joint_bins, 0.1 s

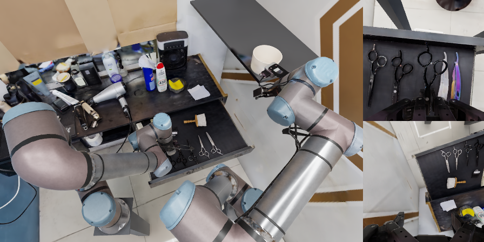R joints 44 -125 111 -95 -70 -41, 379 -372 409, 47 1 -88, 0 100 2, 88. L joints 33 -87 137 -139 -92 -80, 308 57 27, -2 -2 -100, -39 92 -1, 13. Camera -134 -2 1035, 54 -2 -84, -3 -100 1

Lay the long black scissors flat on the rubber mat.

128 128 128 128 128 128 255 128 126 127 132 128 128 0
